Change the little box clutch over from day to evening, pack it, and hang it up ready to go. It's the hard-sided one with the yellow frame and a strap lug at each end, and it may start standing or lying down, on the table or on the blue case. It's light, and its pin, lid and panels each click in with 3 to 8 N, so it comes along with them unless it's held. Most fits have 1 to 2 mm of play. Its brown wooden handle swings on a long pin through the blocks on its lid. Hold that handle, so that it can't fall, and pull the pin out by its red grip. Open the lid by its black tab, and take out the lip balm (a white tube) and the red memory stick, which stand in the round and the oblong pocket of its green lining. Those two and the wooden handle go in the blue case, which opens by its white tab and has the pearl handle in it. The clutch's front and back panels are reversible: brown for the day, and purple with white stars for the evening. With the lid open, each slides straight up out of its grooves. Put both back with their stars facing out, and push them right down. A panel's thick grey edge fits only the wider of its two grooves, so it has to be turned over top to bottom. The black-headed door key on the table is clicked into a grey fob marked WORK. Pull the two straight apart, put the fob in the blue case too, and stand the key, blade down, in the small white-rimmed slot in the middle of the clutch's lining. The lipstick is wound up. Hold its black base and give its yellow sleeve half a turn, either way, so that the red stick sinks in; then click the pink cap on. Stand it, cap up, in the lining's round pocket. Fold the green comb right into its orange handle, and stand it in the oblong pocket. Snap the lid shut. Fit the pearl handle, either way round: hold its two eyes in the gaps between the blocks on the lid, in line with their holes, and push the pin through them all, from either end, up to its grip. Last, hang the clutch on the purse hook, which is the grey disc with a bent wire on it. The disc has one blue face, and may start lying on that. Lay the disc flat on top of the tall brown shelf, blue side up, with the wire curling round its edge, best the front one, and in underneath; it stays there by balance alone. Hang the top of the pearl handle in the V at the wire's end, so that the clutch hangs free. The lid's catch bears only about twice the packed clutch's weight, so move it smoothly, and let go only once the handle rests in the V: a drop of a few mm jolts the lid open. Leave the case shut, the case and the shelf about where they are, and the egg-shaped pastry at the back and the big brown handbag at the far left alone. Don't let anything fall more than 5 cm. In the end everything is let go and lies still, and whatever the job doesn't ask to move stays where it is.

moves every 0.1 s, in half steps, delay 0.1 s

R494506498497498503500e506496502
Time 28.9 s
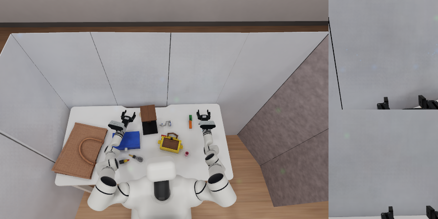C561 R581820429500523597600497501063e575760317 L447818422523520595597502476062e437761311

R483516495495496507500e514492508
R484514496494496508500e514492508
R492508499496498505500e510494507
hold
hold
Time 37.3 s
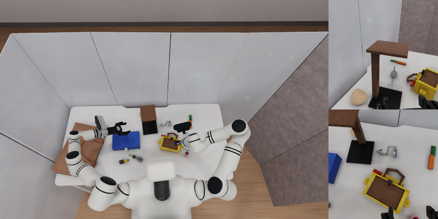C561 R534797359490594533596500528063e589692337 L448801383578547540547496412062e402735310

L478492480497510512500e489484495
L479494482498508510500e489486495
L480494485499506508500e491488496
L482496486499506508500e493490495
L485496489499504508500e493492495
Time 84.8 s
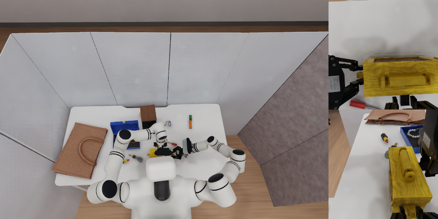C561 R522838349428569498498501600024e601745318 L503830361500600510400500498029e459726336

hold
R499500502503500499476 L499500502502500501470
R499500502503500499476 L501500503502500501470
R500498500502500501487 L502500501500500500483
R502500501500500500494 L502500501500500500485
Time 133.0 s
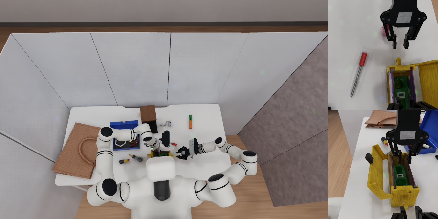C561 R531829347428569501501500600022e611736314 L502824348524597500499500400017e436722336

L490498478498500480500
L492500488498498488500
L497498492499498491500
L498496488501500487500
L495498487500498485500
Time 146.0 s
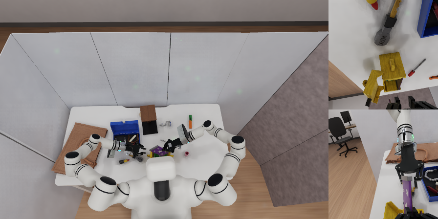C561 R505801346421555474483521596004e597728332 L479815348583556500507490599021e401734309

R494504499505488472497 L481548498510508533500
R494504498506490470497 L487528499537534520500
R494502498508492471497 L497504501565560506500
R494502499513492471497 L499498502570566499500
R494504499514494471497 L500502496566566498500
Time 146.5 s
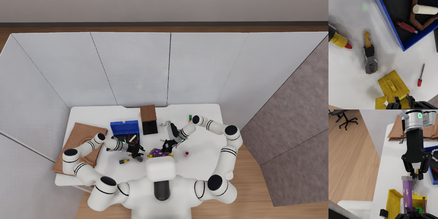C561 R505804344441575470482524596004e587714339 L476822348572570500541458581021e400730310

R491502501516496472497 L501502498565564500500
R492500499516498472497 L499502497565564500500
R490500498518500473497 L500500496567566500500
R487500499521502472497e409420498 L500502496565564500500
R486500498521502472497e394420488 L500502496566564498500
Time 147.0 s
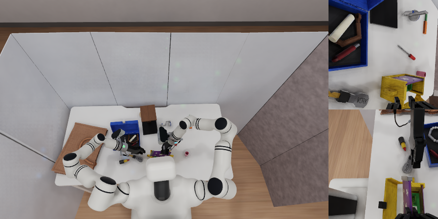C561 R505806343465592481490517598004e572698342 L476822348572570500570429503021e400735307

R481498494520502474497 L502500496566566498500
R482500490520504474497 L499502497565564500500
R487504490519504471497 L501500498567564500500
R486510492512500481497 L499502497548548501500
R489516495505496493497 L500500496527528498500
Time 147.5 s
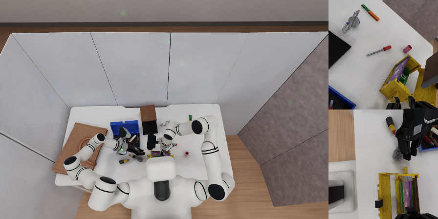C561 R504808342488599498501503600004e547684336 L476822348572570500546452425021e401739304

R498518499503500497497 L499502497520520500500
R497516501 L499502497517516501500
R496514498 L499500497518518499500
R498516499501500498497 L501500498518518499500
R497514501 L498502499515516500500
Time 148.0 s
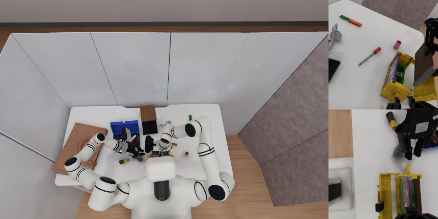C561 R503811341491600500501500600004e541685334 L476822348572569500529469409021e401741304

R497508501 L499500497539538501500
R497502503 L499500497561560500500
R498500504 L502500496536536498500
L501502498507506499500
hold
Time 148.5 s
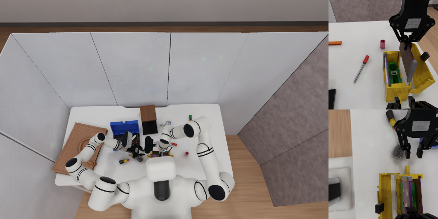C561 R503813341491600500501500600004e539686334 L476822348572569499499500400021e402742303

hold
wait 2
R502508501501500498497
R504512502500500496497
R503520499
R501524498
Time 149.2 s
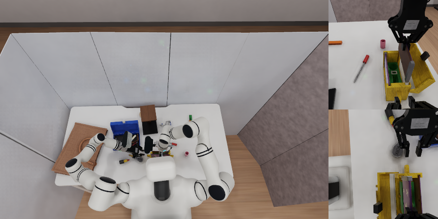C561 R503814342493600500501500600004e538687334 L476823347572569500500500400021e402742303

R502530496
R501532498
R501538498
R501544498
R500530496
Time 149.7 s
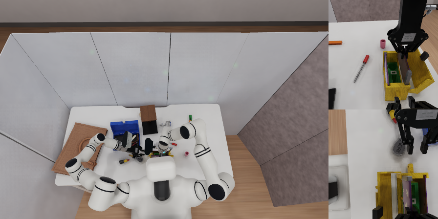C561 R503822342493600500501500600004e536693335 L476823347572569500500500400021e402742303

R500526496
R501528498
R502528496
R500520496
R499516497
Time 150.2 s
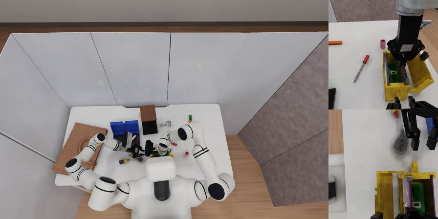C561 R503829341493600500501500600004e535699336 L476823347572569500500500400021e402742303

R501516498
R501516498
R501512498
R501512498
R501514498
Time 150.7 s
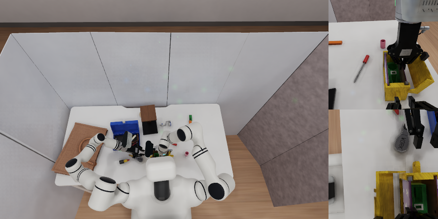C561 R503832341493600500501500600004e534702336 L476823347572569500500500400021e402742303

R501510498
R501504498
R499504497
R499504497
R501504498
R501504498
R499504497
R499504497
R499504497
R501504498
R501504498
R499504497
R499504497
R499504497499500502515
R499504497499500502515
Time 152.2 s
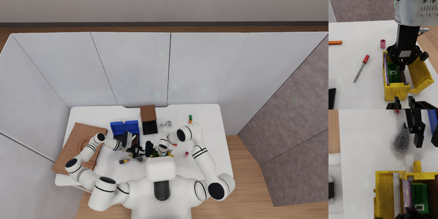C561 R503833342493600500501500600005e534703336 L476823347572569500500500400021e402742303

R501502498500498500512
hold
hold
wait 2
R503470503500496500500
R507440505501492503500
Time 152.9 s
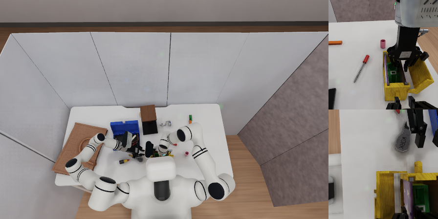C561 R503833341493600500500500600018e535703336 L476823347572569500500500400021e402742303

R504442510503494503500
R502456520505482509500
R499464523505468513500
R503466528505468515500 L495500496501506513500
R505466528505470515500 L492502494504512526500
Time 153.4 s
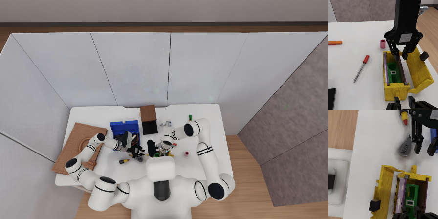C561 R504822344486599501479497598018e543694338 L476823347571571499499499400021e402741304

R509466530506472516500 L491498496509516530500
R510468528506472516500 L491498496508516532500
R508468527508470517500 L489498495508518532524
R511468526508472517500e571500506 L492496499509518530524
R513468525509472515500 L490498498508516532516
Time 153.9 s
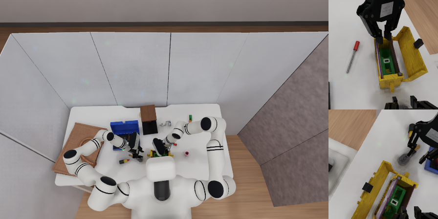C561 R504813350471596501450485586018e561693342 L473824345549587496488502401036e402731311

R511468526508474517500 L493498497508518532500
R511470526508474517500 L493496497509520530500
R516472529511476515500 L491496496508518532500
R514474528513476516500 L492498494506518531500
R514478523511478515500 L494498493505518528500
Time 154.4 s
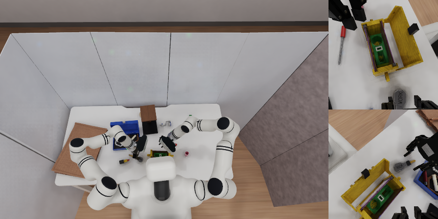C561 R504804356457590499431467565018e578697341 L470824344522598497475503403045e409723323

R513488514505490509500 L497500497504512517500
R511492509507488509500 L497500497505512519500
R503486508513476514500 L489500495505512528500
R508490506515476515500 L500498496503512519500
R510494502515478515500 L503498499502506505500
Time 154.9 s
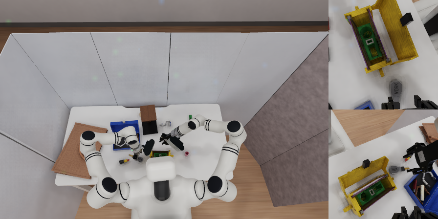C561 R504800359446584499425452544018e589703339 L468824343502600500465500406045e419720330

R509494499517476516500
R508496497517474516500
R508496497518476514500 L496500500
R507496499516478513500 L496500500
R503494497518474514500
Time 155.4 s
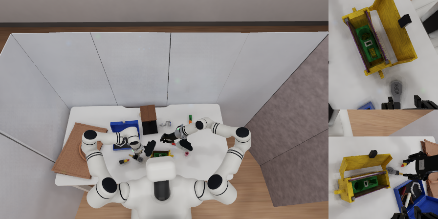C561 R505797359434575499425435514018e598711334 L469824343500600500464500407045e421720331

R503496497518476514500
R504502495508488508500
R504504495
hold
hold
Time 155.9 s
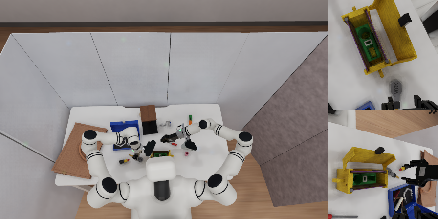C561 R505796359429571497429429496018e602717331 L468824343500600500464500407045e421721331

hold
L500530500
L498560499
L500556496
L504548495498502499500
L505546498
L503542497
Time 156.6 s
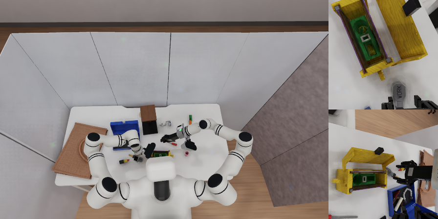C561 R505796359429571497429429497018e602717331 L467835343499600500463500407045e422727330

L503534497
L504520500
L503518499
L503518499
L502518496
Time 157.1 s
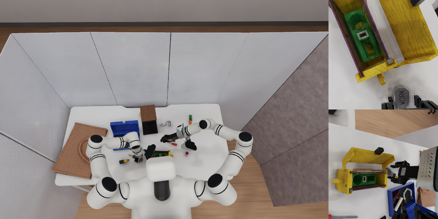C561 R505796359429571497429429497018e602717331 L467842343499600500463500407045e424732329

L504516500
L504516502
L503518499
L503516499
L503508499
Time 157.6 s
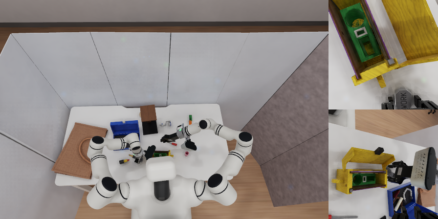C561 R505796359429571497429429497018e602717331 L467845343499600500463500407045e425734329

L504502500
L503502499501500498460
L503502499501500498460
L503500497498500499468
L503500499498500499471
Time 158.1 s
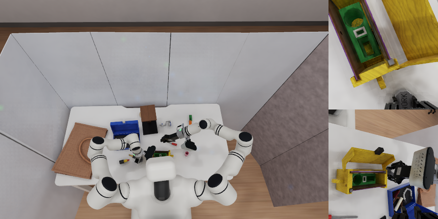C561 R505796359429571497429429497018e602717331 L467846343500600500463500407030e425735328

L502500501500500500471
L500500500500500500471
hold
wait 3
R503504503 L503470499501502498490
R508508508 L503440499501504498490
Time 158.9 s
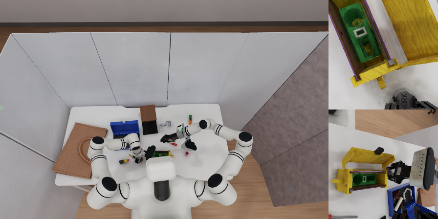C561 R505796359429571497429429497018e602717331 L468845342500600500463500407030e425734329

R508508508 L501434507
R502504501 L505446509503516493490
L512452503503528484490
L514456502504528480490
L514458502504528480490
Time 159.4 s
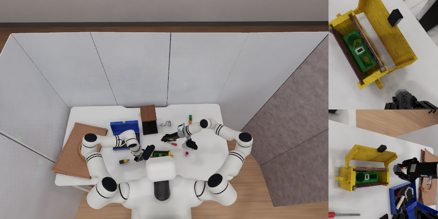C561 R507797360429571497429429497018e602718331 L471832342509600500448504414030e418725329

L514460502504528480490
L516460504504526480490
L514460502505524478490
L514458502508524477490
L513460501509524478490
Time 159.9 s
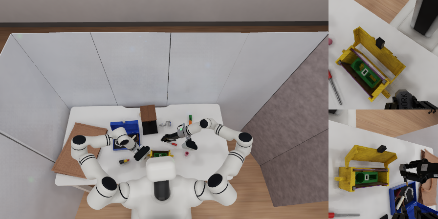C561 R507797360429571497429429497018e602718331 L476821342528596499429520432030e409720324

L514460502509522478490
L517460501511522479490
L517460501511522479490
L526466500514522478490
L531470504516520478490
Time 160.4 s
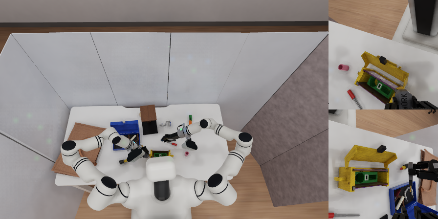C561 R506797360429571497429429497018e602718331 L481811341547588500421541454029e401719317

L543476501518520479490
L553480503518520479490
L554482501517520481490
L547484502515516485490
L536488502512512488490
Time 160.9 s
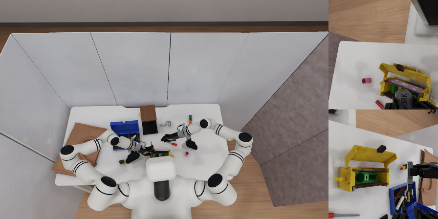C561 R506797360429571497429429497018e602718331 L493805342562579502423561478029e400724313

L521494502508506492490
L516496503505506493490
L518494503507508494490
L518494503507506494490
L514494502507506494490
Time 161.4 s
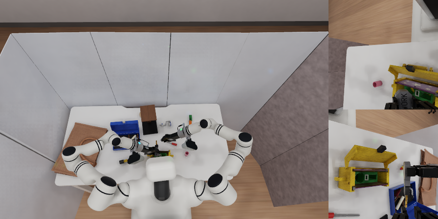C561 R506797360429571497429429497018e602718331 L499804342567574503427567489029e401728313

L514494502506504496490
L514496504504504495490
L514494502506506496490
L510496502
L504498502
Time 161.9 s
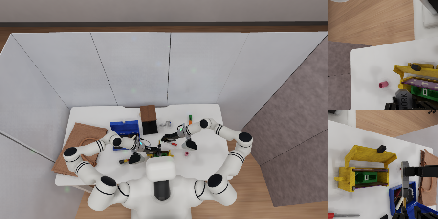C561 R506797360429571497429429497018e602719331 L502803342570571503429570496029e402730313

hold
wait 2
R490512498
R480522496497502501500
R478524495
R483518499497502501500
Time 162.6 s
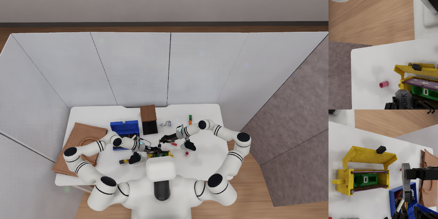C561 R504800359429570497430429498018e601720332 L502803342570571503429570496029e402730313

R491510501
R493508501
R492510503
R490512502
R490512502
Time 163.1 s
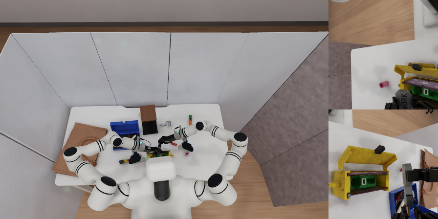C561 R501802358428570496430428499018e598723333 L502803342570571503429570496029e402730313

R490510502
R492508503
R497504503
hold
R503502503502502501482
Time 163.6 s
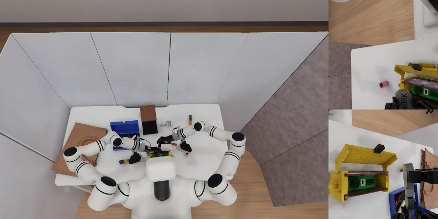C561 R499804358428570496430428499018e597724333 L502803342570571503429570496029e402730313

R503502503502502501482
R502502501500500500492
hold
hold
hold
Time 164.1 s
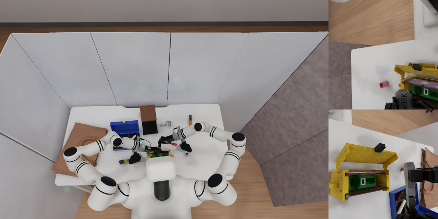C561 R499804359428570497430428500004e597725333 L503802342570571503429570496029e402730313

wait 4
R500500511
R500500520
R500500522
R501500518 L500500496
R500500520 L500500496
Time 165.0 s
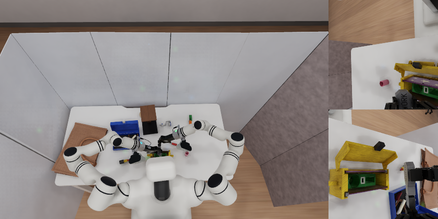C561 R499804361428569496431428500004e595725334 L503802343570571504429570497029e402730313

R501502518
R499500513
R499500513
R498500510
R498500504
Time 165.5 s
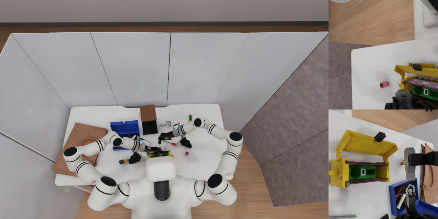C561 R500805365428570497430428499004e594726334 L503802342570571503429570496029e402730313

hold
hold
hold
L488506508494486499490
L475512518486474503490
L466516518481468503490
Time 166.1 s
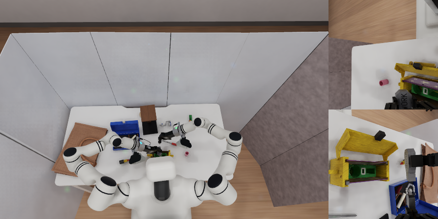C561 R499805365428570497430428499004e593726335 L501803344570572505429570489029e401729312

L467514521483468504490
R500502496488512497498 L465516520483468504490
R500502489477522497498 L468512519483470504490
R502500490477524499498 L466514518482470506490
R505502493477526499498 L465514520482468506490
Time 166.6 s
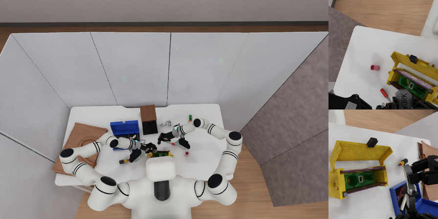C561 R499805363429570496430430515004e593725335 L493807349565575512435563457029e399727310

R503502493475526498498 L469512522485468505490
R503502493474526500498 L469512522485470505490
R503500493477526499498 L470512520483470504490
R504502491475528498498 L466514523483470504490
R503502493475526498498 L465516520485470505490
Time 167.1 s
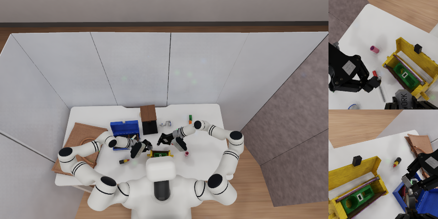C561 R500806360429570497437439548004e595723335 L485810354557580518450551430029e398724311

R502502494477526499498 L465514520482468506490
R503502493477526499498 L468512519482470506490
R504500491475526498498 L466512523485470505490
R503500493475526498498 L465518520485470505490
R502500494477526499498 L465520520482470506490
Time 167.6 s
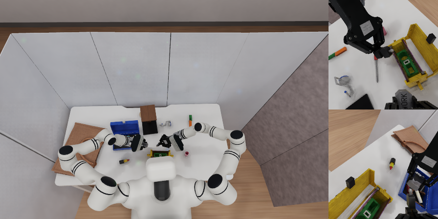C561 R500807358429571497452455575004e596721335 L477814359549585520472537411029e399722312

R503502493477526499498 L468522519482470506490
R503502493474526500498 L471526518483470504490
R503500493474526500498 L470534515481470503490
R503502493475526498498e498482506 L469536517481468505490
R504502491475526498498e496480505 L471536518481468505490
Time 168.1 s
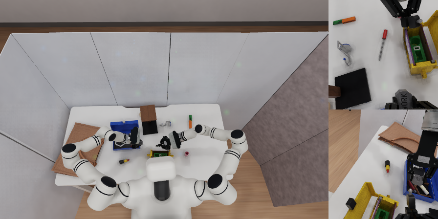C561 R501808355429570496472477593004e596719335 L468821364539590519498521402029e401723315

R501498494475526498498 L472534519483470504490
R502500494475528498498 L471536518481468503490
R501502492477526499498 L471536516481470503490
R502500496487514499498 L476536516483472504490
L482532512488478503490
